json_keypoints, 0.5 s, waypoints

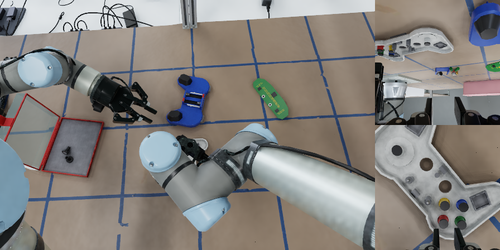R 327 58 70, 0 -1 -100, -64 -77 0, 21. L 514 124 154, -37 -82 -44, 91 -42 1, 30. Camera 171 -12 823, 42 4 -91, -3 -100 -6
{"right": {"points": [326.4, 59.1, 189.6, 340.0, 74.0, 69.5, 313.7, 42.6, 69.6]}, "left": {"points": [558.8, 222.7, 206.5, 536.8, 114.1, 154.3, 491.6, 134.7, 154.0]}}

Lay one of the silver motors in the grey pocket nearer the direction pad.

{"right": {"points": [382.0, -128.2, 188.3, 384.6, -108.2, 68.3, 381.1, -148.8, 68.4]}, "left": {"points": [558.7, 222.7, 206.5, 536.7, 114.1, 154.3, 491.6, 134.7, 154.0]}}
